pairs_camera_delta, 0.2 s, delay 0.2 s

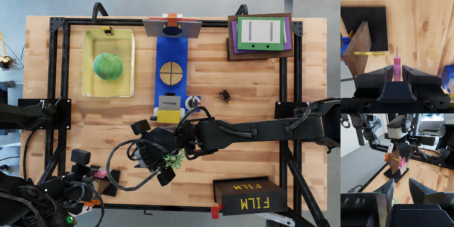R -100 135 533, -76 47 45, -48 -87 10, 24. L -247 196 601, 33 2 94, 17 -98 -5, 12. Camera 737, -2 -3 -100

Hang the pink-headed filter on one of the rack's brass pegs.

R: position x=+0 y=+0 z=+0 rotation rx=+0.0 ry=+0.0 rz=+0.0 grip=+1 | L: position x=-1 y=+4 z=+0 rotation rx=-0.1 ry=+0.0 rz=+0.2 grip=-12
